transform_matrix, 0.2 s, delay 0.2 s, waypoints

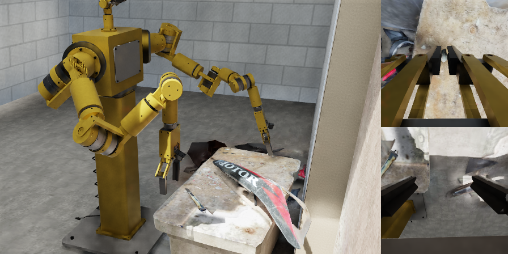R 425 -470 184, -2 0 -100, -2 -100 0, 91. L 642 285 47, 31 5 -95, 17 -99 0, 11. Camera 941 -1677 886, -32 88 -34, 94 34 0
right matrix: 1.000 -0.023 -0.021 0.425 -0.023 -1.000 0.004 -0.470 -0.021 -0.004 -1.000 0.184; gripper: 0.091
left matrix: 0.937 0.170 0.305 0.642 0.162 -0.985 0.051 0.285 0.309 0.001 -0.951 0.047; gripper: 0.011

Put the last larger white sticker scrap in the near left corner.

right matrix: 1.000 -0.024 -0.020 0.425 -0.023 -1.000 0.003 -0.471 -0.020 -0.003 -1.000 0.184
left matrix: 0.939 0.168 0.300 0.612 0.161 -0.986 0.049 0.291 0.304 0.003 -0.953 0.046; gripper: 0.005
